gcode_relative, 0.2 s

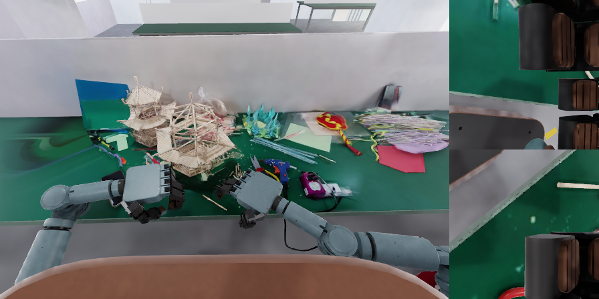R 341 -43 60, -1 7 -100, -89 -46 -2, 91, tips -76 -59 118, -100 -162 117, -77 -176 113, -14 -82 62, 5 -92 53. L 328 157 87, -3 -4 -100, 56 -83 2, 9, tips -71 86 96, -67 102 100, -45 113 101, -12 82 61, 8 91 53. Base. Camera 57 -2 597, 72 -1 -70, -1 -100 0

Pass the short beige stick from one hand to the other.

T1 G91 G1 X0.0 Y0.0 Z0.0 A0.0 B0.0 C0.0 S94.8
T2 G91 G1 X0.0 Y0.0 Z0.0 A0.0 B0.0 C0.0 S9.3
M100 (base) 2.5 0.7 1.1
